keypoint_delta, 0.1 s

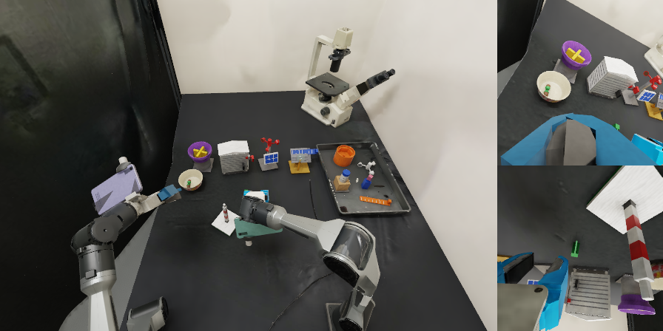R 27 777 526, 10 76 64, -99 11 3, 40. L -264 598 445, 16 49 85, 89 -46 9, 40. Camera 858, -1 75 66, 100 1 0

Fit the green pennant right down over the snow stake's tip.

R476510500499496507489488513 L502494498504492503497497504
